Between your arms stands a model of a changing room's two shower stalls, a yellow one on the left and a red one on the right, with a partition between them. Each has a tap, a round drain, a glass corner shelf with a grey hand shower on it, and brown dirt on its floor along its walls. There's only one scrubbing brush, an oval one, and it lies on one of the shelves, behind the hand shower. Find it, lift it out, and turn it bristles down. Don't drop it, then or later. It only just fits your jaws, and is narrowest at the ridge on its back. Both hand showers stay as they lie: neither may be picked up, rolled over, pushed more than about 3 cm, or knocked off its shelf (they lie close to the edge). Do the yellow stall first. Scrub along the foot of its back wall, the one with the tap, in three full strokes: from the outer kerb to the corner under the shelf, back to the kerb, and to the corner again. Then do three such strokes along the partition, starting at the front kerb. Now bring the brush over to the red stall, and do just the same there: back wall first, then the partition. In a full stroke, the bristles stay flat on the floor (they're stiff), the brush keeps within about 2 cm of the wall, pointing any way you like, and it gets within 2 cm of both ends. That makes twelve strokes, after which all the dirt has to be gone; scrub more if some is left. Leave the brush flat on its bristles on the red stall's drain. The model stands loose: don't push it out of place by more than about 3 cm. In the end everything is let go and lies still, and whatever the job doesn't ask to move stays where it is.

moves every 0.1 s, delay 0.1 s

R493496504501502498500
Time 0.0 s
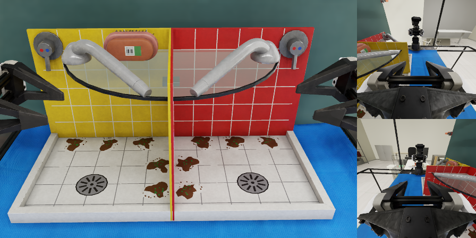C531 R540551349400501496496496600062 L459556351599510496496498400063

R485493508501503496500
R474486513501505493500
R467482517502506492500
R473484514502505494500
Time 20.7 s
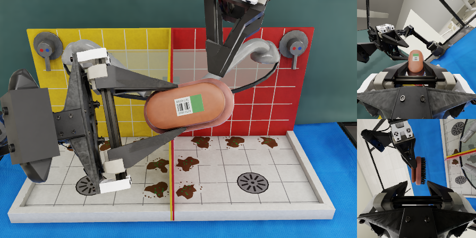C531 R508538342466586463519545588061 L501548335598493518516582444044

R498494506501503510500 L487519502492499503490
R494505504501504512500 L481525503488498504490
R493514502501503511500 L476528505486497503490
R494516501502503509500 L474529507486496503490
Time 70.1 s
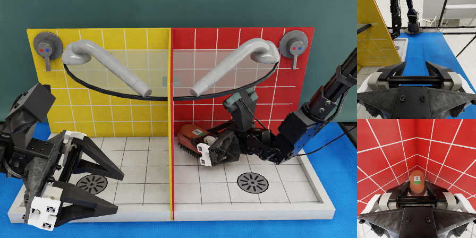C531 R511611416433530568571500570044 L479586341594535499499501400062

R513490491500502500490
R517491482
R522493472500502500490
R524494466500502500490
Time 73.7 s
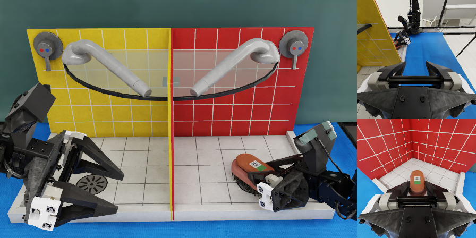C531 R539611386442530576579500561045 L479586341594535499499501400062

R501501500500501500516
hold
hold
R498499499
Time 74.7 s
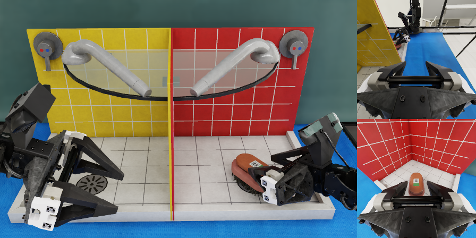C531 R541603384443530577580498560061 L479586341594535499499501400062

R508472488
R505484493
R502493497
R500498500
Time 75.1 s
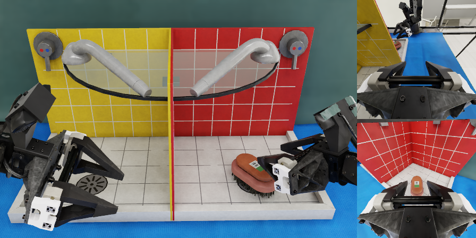C531 R543597381443530577580500560061 L479586341594535499499501400062

R499498500
R498498499
R498498499
R498499499
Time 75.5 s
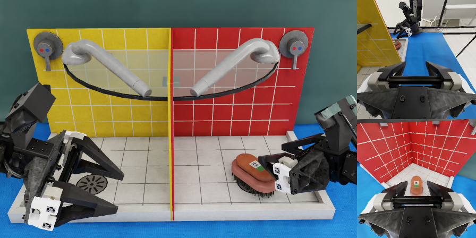C531 R543597381443530577580499560061 L479586341594535499499501400062

R498499499
R498499499
R498499499
hold
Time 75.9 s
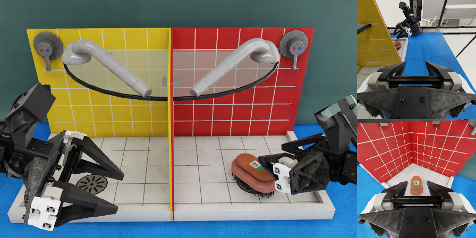C531 R543597381443530577580499560061 L479586341594535499499501400062

hold
hold
hold
hold
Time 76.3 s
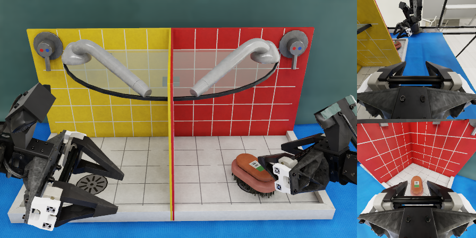C531 R543596381443530576580499560061 L479586341594535499499501400062

hold
hold
hold
hold
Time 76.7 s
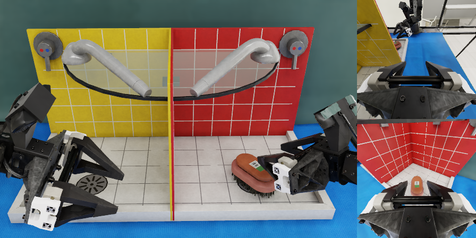C531 R543596381443530576580500560061 L479586341594535499499501400062

done
